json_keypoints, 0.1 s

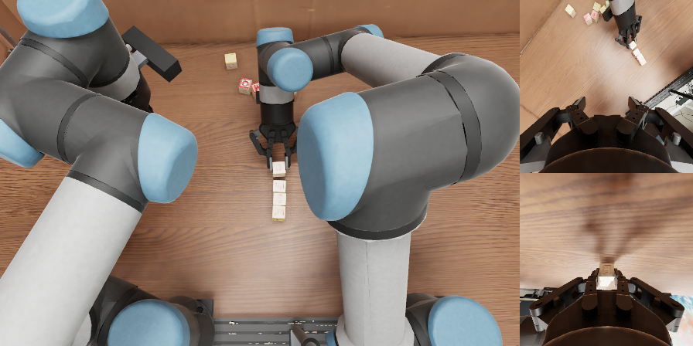R 381 30 45, -67 -1 -74, 5 -100 -3, 28. L 325 250 331, 0 0 -100, -68 -74 0, 85. Camera 24 40 916, 35 4 -93, -1 -100 -4
{"right": {"points": [460.9, 31.4, 133.9, 379.8, 54.2, 45.2, 381.9, 6.2, 43.9]}, "left": {"points": [324.6, 250.7, 451.0, 289.5, 211.7, 331.0, 360.3, 289.1, 331.0]}}

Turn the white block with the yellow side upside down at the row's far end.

{"right": {"points": [467.8, 30.9, 125.2, 382.3, 40.1, 40.8, 382.5, 19.9, 40.9]}, "left": {"points": [324.5, 250.7, 451.0, 289.4, 211.7, 331.0, 360.3, 289.1, 331.0]}}
